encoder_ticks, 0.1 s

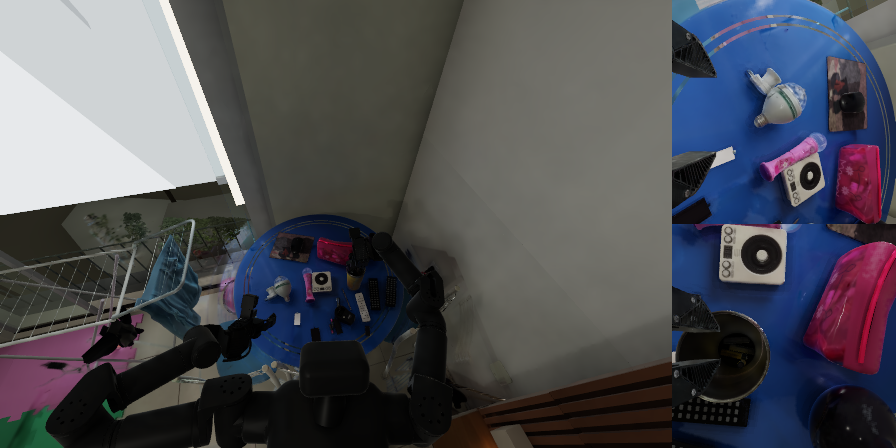R joints -85 -21 76 -53 -140 66 -66, 585 -103 185, 22 4 -97, 18 -98 0, 26. L joints -55 107 -66 -155 114 23 43, 340 269 226, 64 -11 -76, -17 -99 0, 69. Camera -54 -2 1260, 65 0 -76, 2 -100 2
1076,1814,2913,1448,450,2802,1299,26,1425,3267,1294,288,3344,2308,2534,69

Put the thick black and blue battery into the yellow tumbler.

1106,1755,2902,1259,302,2687,1131,27,1425,3267,1294,288,3344,2308,2534,70
